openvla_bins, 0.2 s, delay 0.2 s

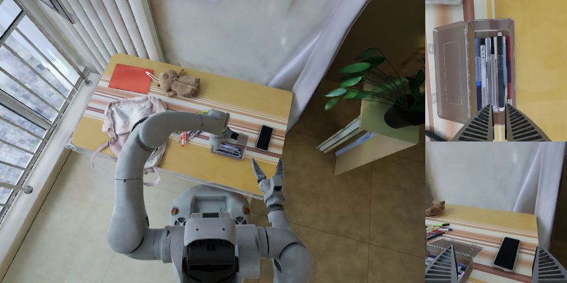R 255 89 1115, -1 -75 66, 100 -1 0, 119. L 29 21 1264, 1 33 94, -28 90 -32, 18. Camera 1277, 1 -33 -94

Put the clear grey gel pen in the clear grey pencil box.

128 128 128 128 128 128 252 117 113 133 130 124 107 39
